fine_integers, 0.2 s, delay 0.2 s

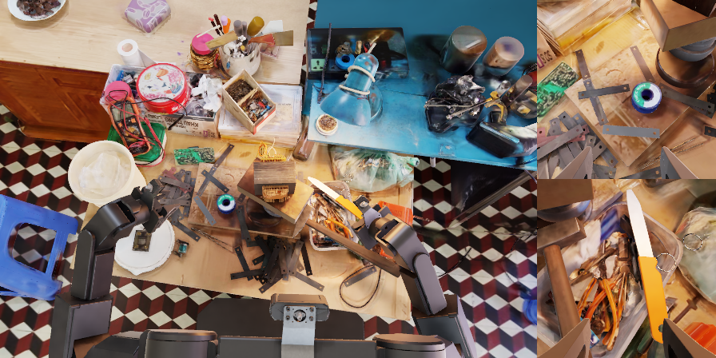R 357 -181 189, 52 39 -76, 67 -74 9, 45. L 372 302 243, 51 -57 -64, -75 -66 -1, 42. Camera 49 50 1267, 35 0 -93, 3 -100 1
35694,-18084,18921,-25894,-10525,-9971,4479,37200,30160,24263,23431,-10712,11036,4219

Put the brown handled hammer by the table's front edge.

33702,-16567,20142,-25122,-12969,-7773,4577,36278,31571,24714,22154,-13032,9565,4209
